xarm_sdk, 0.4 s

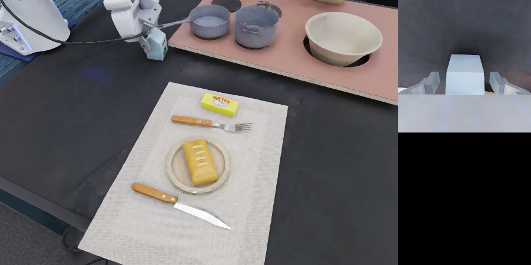R 345 67 55, 22 4 -98, -23 97 -1, 75. Camera 727 -454 481, -25 53 -81, 92 40 -2
arm.set_servo_cartesian([345.4, 67.0, 54.7, -179.7, 12.7, -166.9])
arm.set_gripper_position(793)

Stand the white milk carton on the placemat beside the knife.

arm.set_servo_cartesian([347.9, 67.4, 44.5, -179.7, 12.8, -166.9])
arm.set_gripper_position(759)
